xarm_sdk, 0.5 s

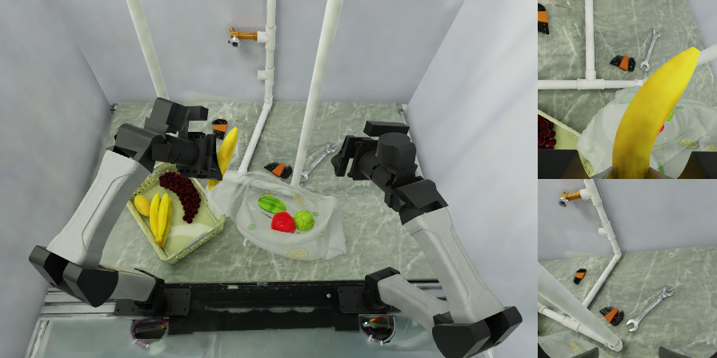R 283 -205 275, 85 25 -46, 15 -96 -24, 66. L 239 128 273, 36 -52 -78, -34 -85 41, 30. Camera -177 18 953, 52 -3 -86, -2 -100 3
right.set_servo_cartesian([283.4, -204.7, 274.6, -152.4, -58.5, -15.0])
right.set_gripper_position(752)
left.set_servo_cartesian([239.1, 128.0, 273.2, 152.3, -28.9, -7.4])
left.set_gripper_position(342)

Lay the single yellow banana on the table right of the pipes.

right.set_servo_cartesian([241.9, -149.6, 307.0, -121.2, -58.1, -35.3])
right.set_gripper_position(755)
left.set_servo_cartesian([231.9, 67.0, 289.1, 141.8, -32.7, -18.3])
left.set_gripper_position(219)
